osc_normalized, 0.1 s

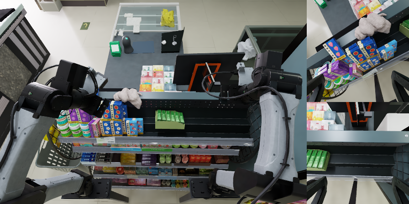R 280 -328 296, 45 1 -89, 0 -100 -2, 98. L 267 197 316, 56 -8 -83, -45 -86 -22, 98. Camera -80 -27 825, 54 1 -84, -1 -100 -2

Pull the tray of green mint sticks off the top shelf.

[0.000, 0.000, 0.000, 0.000, 0.000, 0.000, -1.00, -0.001, -0.059, 0.010, 0.034, -0.022, -0.053, -1.00]
